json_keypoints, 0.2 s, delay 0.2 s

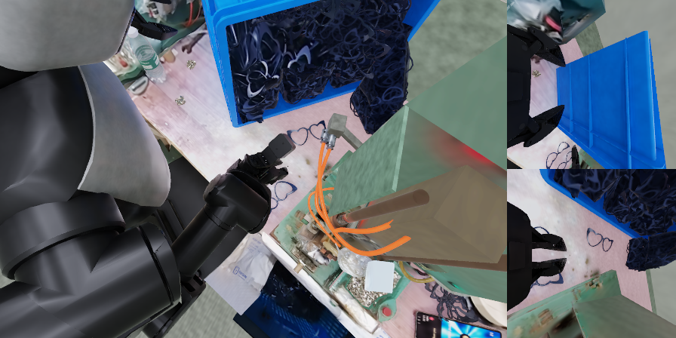R 357 -105 45, 58 3 -82, 5 -100 0, 17. L 279 340 278, 80 -21 -56, -28 -96 -3, 92. Camera 156 -266 858, 14 24 -96, 86 -51 0
{"right": {"points": [287.3, -108.2, 143.4, 355.8, -86.7, 45.4, 357.5, -123.5, 45.5]}, "left": {"points": [182.4, 365.3, 345.0, 263.2, 286.0, 276.1, 294.3, 393.9, 280.0]}}

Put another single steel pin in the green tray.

{"right": {"points": [293.0, -108.7, 134.5, 361.5, -87.7, 36.5, 363.3, -124.0, 36.7]}}
